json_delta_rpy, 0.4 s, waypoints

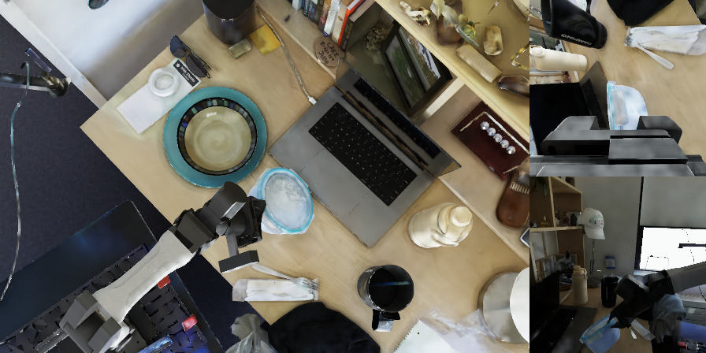R 447 31 151, 55 -34 -77, -73 25 -63, 17. Camera 366 -99 1454, 10 13 -99, 80 -60 0

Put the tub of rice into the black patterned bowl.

{"arm": {"position": {"x": 8.7, "y": -0.4, "z": 29.6}, "rotation": {"roll": 0.9, "pitch": -4.5, "yaw": -1.1}, "grip": 0.00}}
